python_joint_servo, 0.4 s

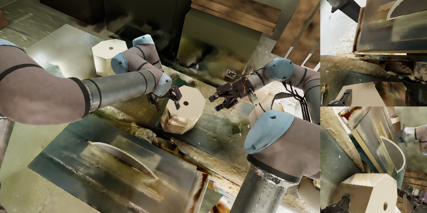R joints 79 -44 57 -59 -52 -53, 659 -172 151, -42 70 -57, -24 52 82, 88. L joints 63 -54 80 -112 -128 -17, 597 7 125, -33 -52 -79, 4 83 -56, 88. Camera 18 -4 868, 62 5 -78, 22 -97 11
right.servo_j([1.387, -0.761, 0.994, -1.034, -0.914, -0.931])
right.gripper.move(0.088)
left.servo_j([1.093, -0.939, 1.395, -1.947, -2.231, -0.292])
left.gripper.move(0.088)

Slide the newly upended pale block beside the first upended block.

right.servo_j([1.345, -0.862, 1.108, -1.150, -0.926, -1.004])
left.servo_j([1.015, -1.055, 1.570, -2.180, -2.079, -0.529])
